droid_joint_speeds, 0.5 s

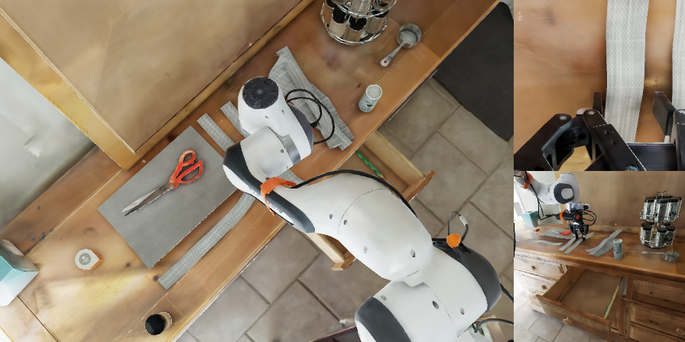R joints 9 37 4 -91 -5 127 -7, 683 158 20, 1 0 -100, -39 92 0, 49. Camera 356 275 1160, 23 -8 -97, -31 -95 0

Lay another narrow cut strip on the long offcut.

[0.00, 0.01, 0.00, -0.01, -0.01, 0.03, 0.00, 1.00]
